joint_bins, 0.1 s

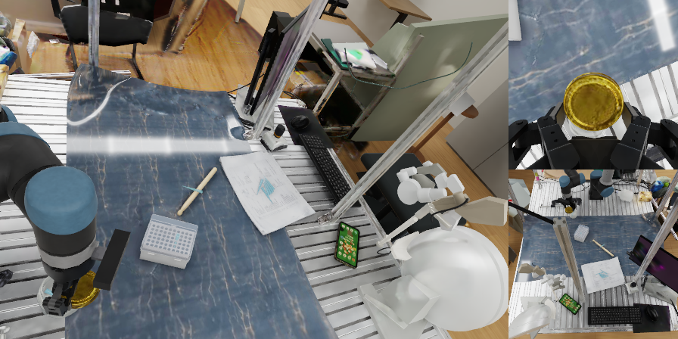R joints -240 -98 135 -127 -90 -37, 291 -239 124, -1 0 -100, -39 -92 0, 66. Camera 325 -508 782, 46 56 -69, 89 -31 34

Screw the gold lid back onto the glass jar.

126 124 131 128 128 126 168
